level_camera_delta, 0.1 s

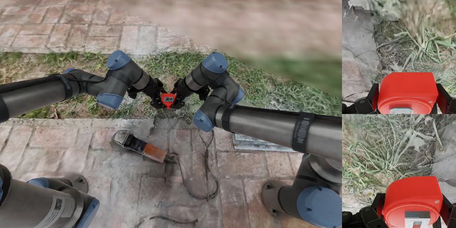R 0 628 358, -49 87 2, -3 0 -100, 72. L -32 629 358, 50 87 -2, 2 1 100, 74. Camera 744, 0 91 41, 100 1 0

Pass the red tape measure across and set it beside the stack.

R499500499500500500459 L498496500501500500514
